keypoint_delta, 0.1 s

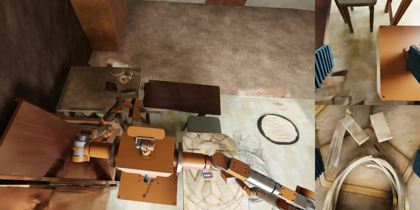R 583 1332 137, -7 81 58, 99 0 11, 88. L -72 1183 524, 59 80 -6, -9 0 -100, 74. Camera 1362, 2 89 46, 100 -2 0

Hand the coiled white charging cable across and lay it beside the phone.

R501475490500501500500501500 L500500500500500505500500496
